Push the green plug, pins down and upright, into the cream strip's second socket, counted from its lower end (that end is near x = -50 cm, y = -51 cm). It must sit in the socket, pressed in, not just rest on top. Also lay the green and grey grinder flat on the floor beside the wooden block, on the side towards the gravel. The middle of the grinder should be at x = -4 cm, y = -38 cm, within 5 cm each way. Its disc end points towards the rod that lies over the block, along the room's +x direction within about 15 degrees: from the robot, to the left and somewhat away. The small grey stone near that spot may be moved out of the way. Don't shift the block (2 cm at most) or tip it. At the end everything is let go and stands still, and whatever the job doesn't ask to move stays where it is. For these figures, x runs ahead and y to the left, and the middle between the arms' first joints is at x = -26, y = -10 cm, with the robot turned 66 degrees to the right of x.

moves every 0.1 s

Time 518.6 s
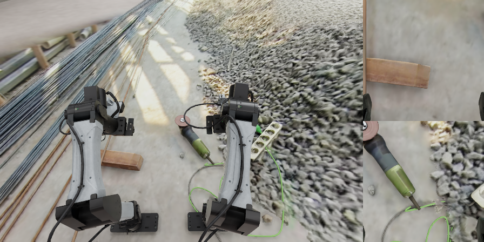C549 R542629354500586551600500501098 L438631353502589546600499499098

R508504505501507503500
R516508509501515506500
R523512513502521509493
R525513516502524511493
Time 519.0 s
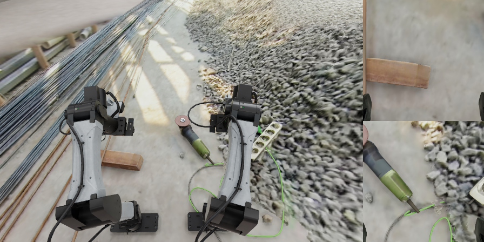C549 R546631355503586551599504487094 L438631353502589546600499499098

R526513518503525511492
R525512519504525512500
R525512519504525512494
R525512519505526512500
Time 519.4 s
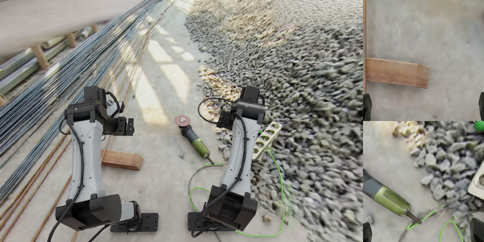C549 R555635360508585552592514463085 L438631353502589546600499499098

R525512519505526512494
R525513518504526512500
R526512518504526512494
R527512518504526512500
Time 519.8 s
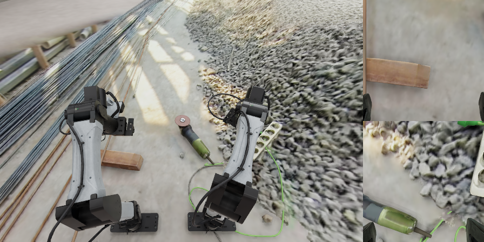C549 R562639365512584552578525442078 L438631353502589546600499499098

R527513517504527512495
R527513517504527511500
R527513517504527511494
R529513516504527511500
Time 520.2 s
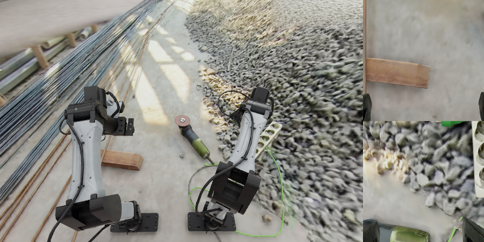C549 R569643369514584552561534428073 L438631353502589546600499499098

R530512516504528511494
R531510516504528510500
R531507517504528509494
R531504517505528509500
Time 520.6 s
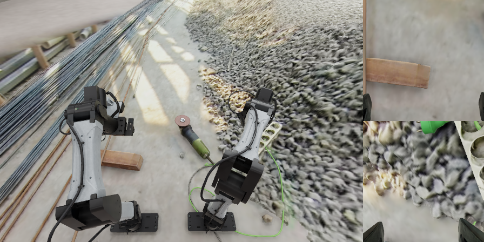C549 R578649374518586548533541415064 L438631353502589546600499499098

R532505517505528509494
R532506515504528509500
R531508515504528509494
R531509515504529509500
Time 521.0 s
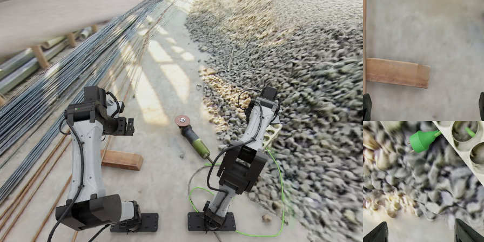C549 R585652378521586546509545411058 L438631353502589546600499499098

R530510514503529509494
R530511514503529509495
R529512512503529509495
R526514510503528509500
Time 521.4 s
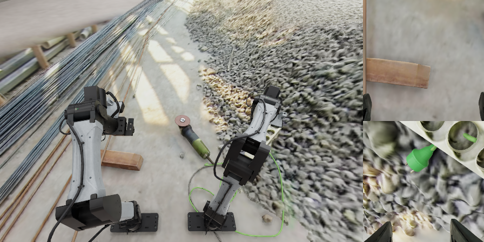C549 R594657384524588542478547414050 L438631353502589546600499499098

R523515508502528509500
R521516508502529509500
R520517507502529510500
R519518505502529510500
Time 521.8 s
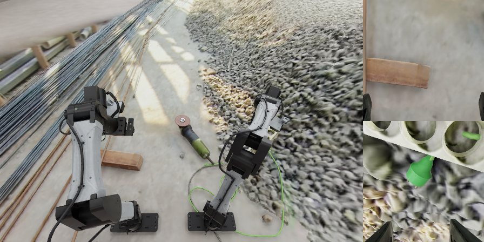C549 R599662388526589538453546425050 L438631353502589546600499499098

R514513501501522507500
R511514499500520507500
R509513499500519506500
R509514500500518506500
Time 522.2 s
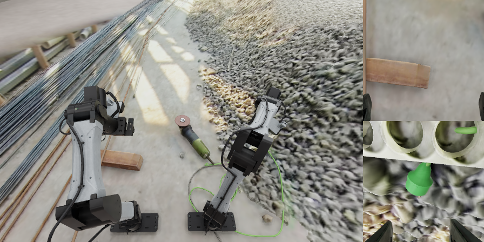C549 R601665389526590536437544436050 L438631353502589546600499499098

R507513498499514504500
R507511499498512503500
R507509499499512503500
R507511500499512503500
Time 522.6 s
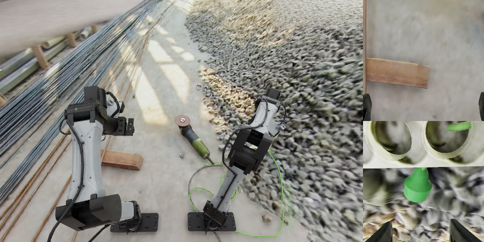C549 R602668389526591534428541444050 L438631353502589546600499499098

R506513499498512504500
R507513499498512504500
R506510499498510502500
R505507496498507501500
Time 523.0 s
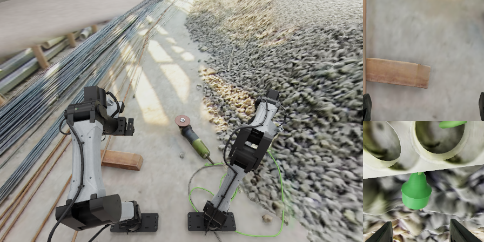C549 R603671390525591532422539451050 L438631353502589546600499499098

R504504495497505500500
R503504496497503500500
R503504496497502500500
R503504496497502500500
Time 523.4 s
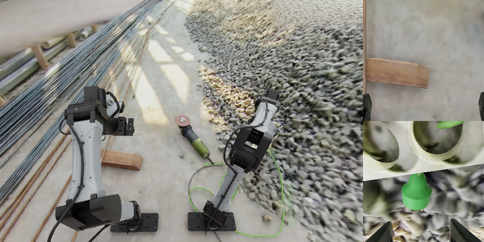C549 R603671390526591532421539453050 L438631353502589546600499499098

R503504496497502500500
R503504496497502500500
R503504496497501500500
R503504496497501499500
R503504496497501500500
R502504495497501500500
R502504496497501500500
R502504495497501500500
R502504495497501500500
R502505495497501500500
R502504495497501500500
R502504495497501500500
R502504495497501500500
R502504495497501500500
R502504495497501500500
R502504496497501500500
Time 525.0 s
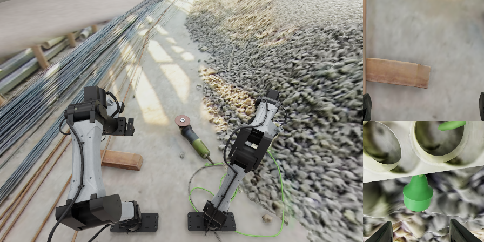C549 R604671390526591531421539453050 L438631353502589546600499499098

R502503497
R501502498
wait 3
R504505500
R507509502
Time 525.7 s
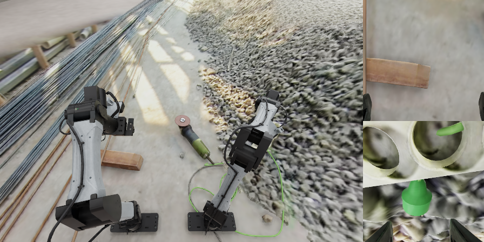C549 R604672389526592529420538453050 L438631353502589546600499499098

R509511503
R507510503
R506507505
R505504506
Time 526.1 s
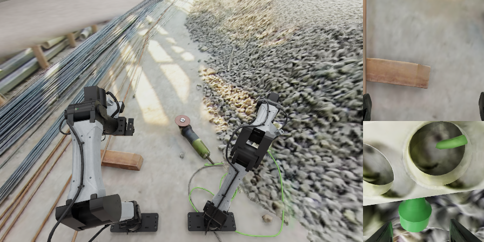C549 R606676389525593527419536453050 L438631353502589546600499499098

R504505507
R504507507
R504508506
R503506505
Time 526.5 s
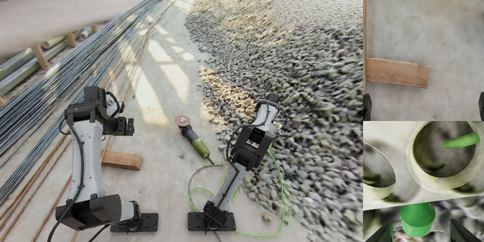C549 R607677390526592528420537453050 L438631353502589546600499499098

R502504504
R501503503
R501503503
R501503502
R501503502
R500503502
R500503502
R500503502
R500503502
R500503502
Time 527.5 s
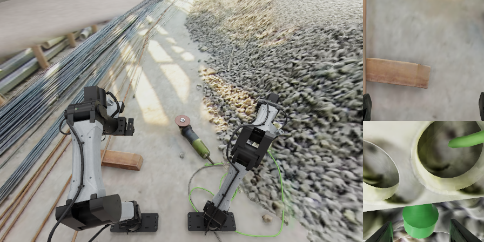C549 R607677391527592529420538454050 L438631353502589546600499499098

R500503501
R499503501
R499504500
R499504499
R499504499
R498503499
R498503499
R498503499
R498503499
R498504499
R498503499
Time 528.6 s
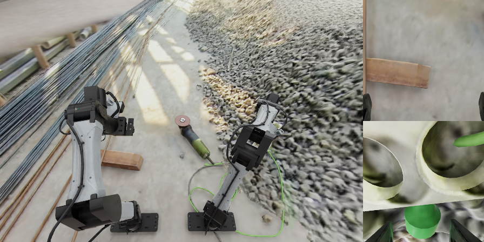C549 R608678391527592529420538453050 L438631353502589546600499499098

R499502499
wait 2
R500503501
R501506502
R501508503
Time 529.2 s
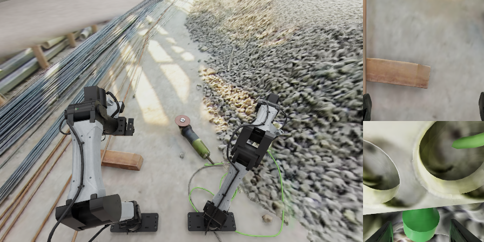C549 R608679391527592529420538453050 L438631353502589546600499499098

R502509504
R501506503
R502506503
R502506503
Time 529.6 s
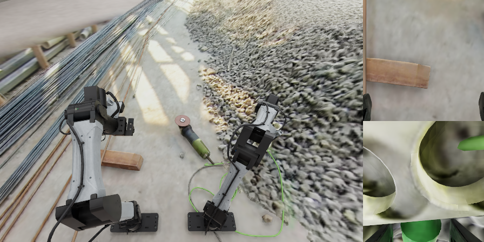C549 R608681392527592529420538453050 L438631353502589546600499499098

R501506502
R501508502
R502508502
R502506503
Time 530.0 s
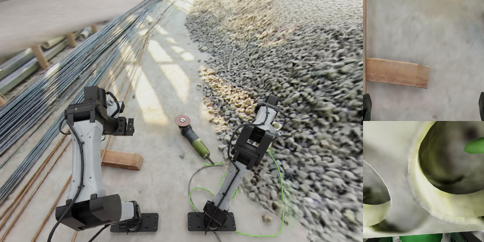C549 R609682392527592529420538453050 L438631353502589546600499499098

R501504502
R500502501
hold
hold
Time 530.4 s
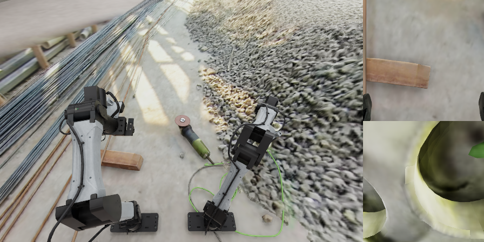C549 R609684393527592529420538453050 L438631353502589546600499499098

hold
hold
R499499501500501500473
R500498501501501500473
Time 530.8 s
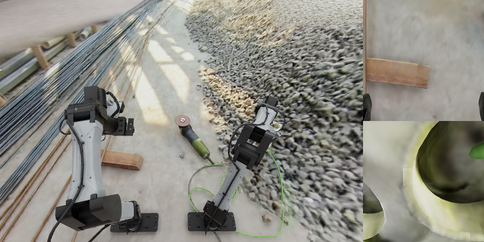C549 R609684393527592529420538453036 L438631353502589546600499499098

R500498501501501500486
R500498501501501500490
R500498501500501500490
R500498501500501500490
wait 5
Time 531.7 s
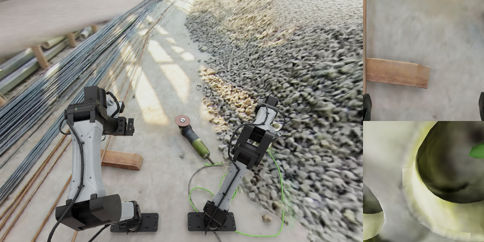C549 R609684393526592529420538453034 L438631353502589546600499499098

hold
hold
hold
hold
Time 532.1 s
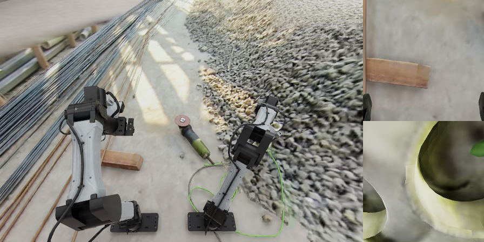C549 R609684393526592528420537453034 L438631353502589546600499499098

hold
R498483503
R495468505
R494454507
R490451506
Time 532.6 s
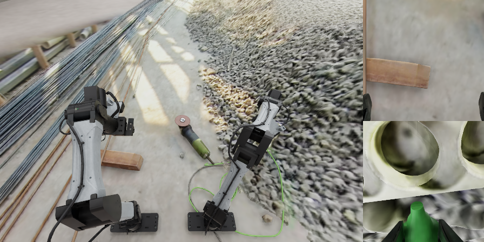C549 R611675395529591531420540455030 L438631353502589546600499499098

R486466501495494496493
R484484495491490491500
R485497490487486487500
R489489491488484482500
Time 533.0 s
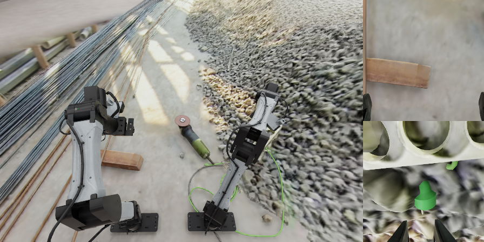C549 R607668396533591527427542446023 L438631353502589546600499499098

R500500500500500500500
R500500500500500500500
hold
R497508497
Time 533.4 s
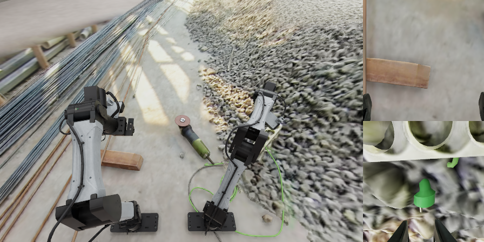C549 R607667397535590527429544445023 L438631353502589546600499499098

R497509497
R497509497493487498506
R497509497488474494506
R497509497481455488509
R497509498476441483506
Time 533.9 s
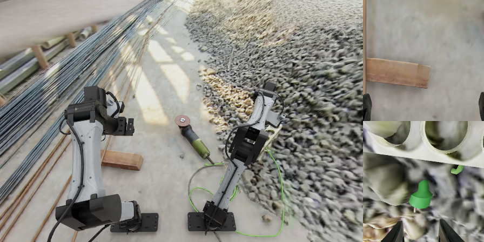C549 R606667397535590527448543426033 L438631353502589546600499499098

R498508498473432480509
R498508498471427478507
R498508498471425478509
R498508498470424477506
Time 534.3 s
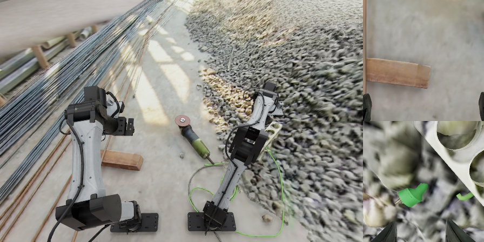C549 R606667397534590528506528404043 L438631353502589546600499499098

R498508498470423477500
R498508498470423477500
R498508498470423477500
R498508498470423477500
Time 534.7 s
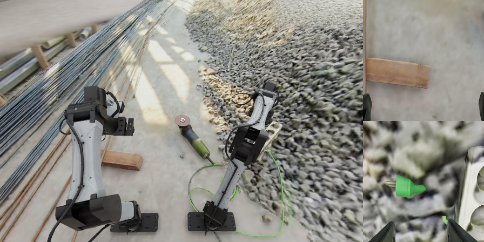C549 R606667397533590528577491437046 L438631353502589546600499499098

R498508498470423477500
R498508498470424477500
R498508499473430479500
R498508499475436482500
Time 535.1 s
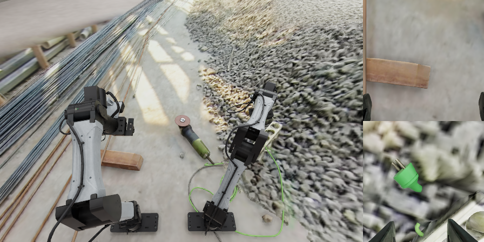C549 R606667397533590528593465505046 L438631353502589546600499499098

R501515501486449492500
R505522502495460502500
R508528504502467511500
R509530506506471515500
